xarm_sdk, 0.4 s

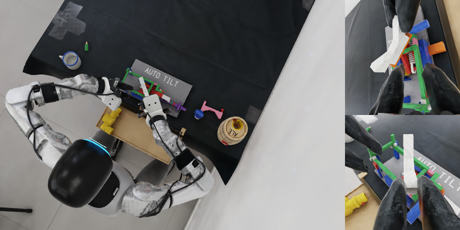R 292 25 124, 55 67 -49, 76 -65 -3, 14. L 278 91 126, 40 -65 -64, -82 7 -57, 22. Camera 101 -177 1220, 16 9 -98, 49 -87 0
right.set_servo_cartesian([292.4, 24.8, 124.3, -175.9, -60.7, 46.0])
right.set_gripper_position(148)
left.set_servo_cartesian([277.5, 91.4, 126.2, -138.2, -30.5, -119.0])
left.set_gripper_position(244)

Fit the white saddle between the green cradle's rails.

right.set_servo_cartesian([306.3, 56.7, 110.6, -180.2, -59.5, 53.0])
right.set_gripper_position(0)
left.set_servo_cartesian([280.4, 104.9, 129.0, -143.5, -37.8, -109.0])
left.set_gripper_position(233)
